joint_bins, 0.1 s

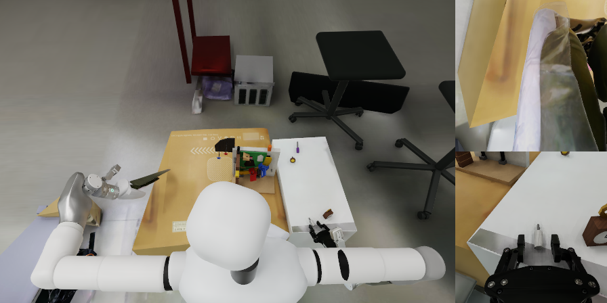R joints 9 81 -95 -94 -21 9 -66, 255 -361 20, 90 35 -27, 37 -93 0, 34. L joints -38 85 55 -82 -31 0 -66, 384 417 113, 19 -48 -86, 19 -84 51, 70. Camera -160 33 1250, 56 -1 -83, -4 -100 -1

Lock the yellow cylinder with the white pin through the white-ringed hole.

128 127 128 129 128 128 128 122 128 128 128 128 128 128 128 255
